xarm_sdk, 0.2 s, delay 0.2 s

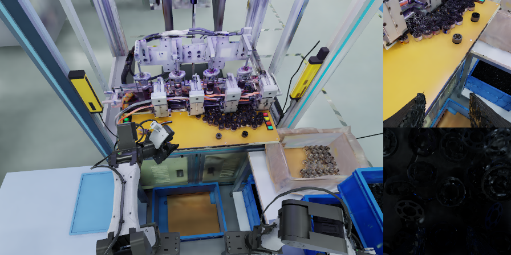R -63 -491 101, 1 -44 -90, -100 0 -1, 36. L 304 105 338, 51 -73 -47, -82 -58 1, 39. Camera -96 46 1015, 57 -1 -82, -2 -100 0
right.set_servo_cartesian([-62.6, -491.2, 100.6, -179.3, -26.0, -90.1])
right.set_gripper_position(322)
left.set_servo_cartesian([304.0, 104.8, 337.9, 178.3, -62.1, -53.3])
left.set_gripper_position(354)

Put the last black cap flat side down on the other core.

right.set_servo_cartesian([-62.4, -490.5, 109.1, -179.4, -25.7, -90.1])
right.set_gripper_position(170)
left.set_servo_cartesian([303.6, 104.7, 337.9, 178.2, -62.1, -53.2])
left.set_gripper_position(349)
